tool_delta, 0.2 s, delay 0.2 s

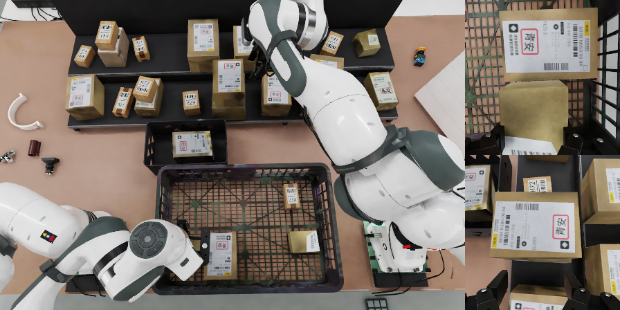R 60 768 590, -34 94 -2, -4 0 100, 71. L -146 894 27, 5 100 -2, -1 -2 -100, 62. Camera 1040, -1 94 34, 100 1 0

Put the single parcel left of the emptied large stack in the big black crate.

R500500500500500500501 L481499587503494497460
